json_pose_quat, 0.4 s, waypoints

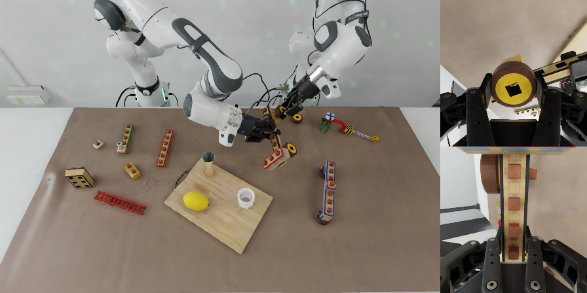R 465 157 178, -6 87 -50, 3 -50 -87, 32. L 382 192 208, 2 -50 -87, 96 -22 15, 52. Camera 1043 -50 897, -59 1 -81, 1 100 1
{"right": {"position": [0.465, 0.157, 0.178], "rotation": [0.501, -0.865, -0.029, 0.019], "gripper": 0.032}, "left": {"position": [0.382, 0.192, 0.208], "rotation": [0.212, 0.769, 0.586, -0.147], "gripper": 0.052}}

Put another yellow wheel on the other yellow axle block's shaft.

{"right": {"gripper": 0.000}, "left": {"position": [0.383, 0.190, 0.205], "rotation": [0.211, 0.769, 0.585, -0.147], "gripper": 0.012}}
